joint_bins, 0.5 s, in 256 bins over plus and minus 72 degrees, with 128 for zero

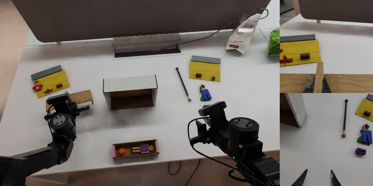R joints 10 73 49 -13 -4 -3, 376 -223 171, 76 21 -62, 27 -96 0, 27. L joints -7 122 56 57 -20 -2, 543 284 88, 96 21 -19, 21 -98 0, 8. Camera 164 0 748, 51 -3 -86, -6 -100 0

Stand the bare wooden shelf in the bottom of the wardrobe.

128 128 128 128 128 128 75 106 96 89 132 112 125 0
